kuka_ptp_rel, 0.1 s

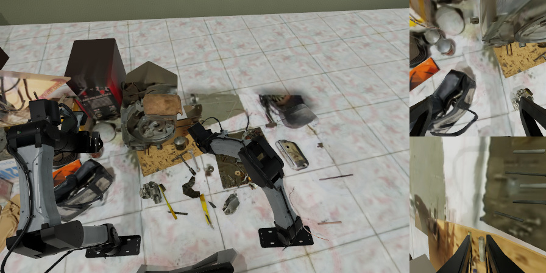R joints 40 127 87 -17 30 108, 456 -57 28, 69 -8 -72, -72 -24 -65, 18. L joints 12 77 99 -85 6 12, 275 369 299, 46 -1 -89, -3 -100 0, 98. Camera -151 -30 929, 57 -1 -82, -5 -100 -2

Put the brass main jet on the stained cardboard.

R: PTP_REL {A1 -0.10, A2 -0.83, A3 0.83, A4 -1.46, A5 -0.06, A6 -0.10}
R: GRIP(19.1)
